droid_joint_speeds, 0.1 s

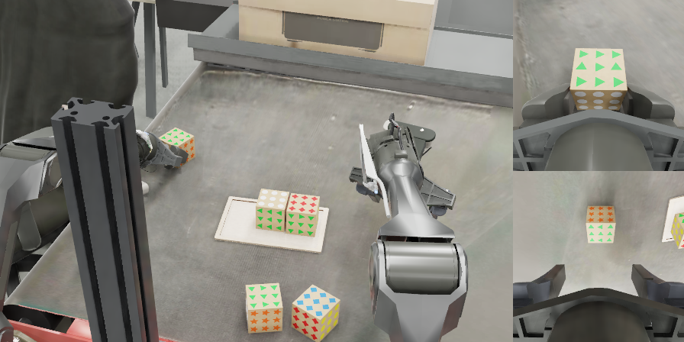R joints 13 90 -77 -18 50 32, 412 -257 170, 56 -11 -82, 19 98 -1, 86. L joints 2 135 -102 -67 22 -100, 629 252 30, 76 -31 -57, -37 -93 1, 55. Camera -548 -284 913, 77 23 -59, 28 -96 0

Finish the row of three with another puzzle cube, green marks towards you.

[0.00, 0.00, 0.00, 0.00, 0.00, 0.00, 0.00, -0.02, -0.20, -0.10, 0.51, 0.10, -0.54, 0.84]
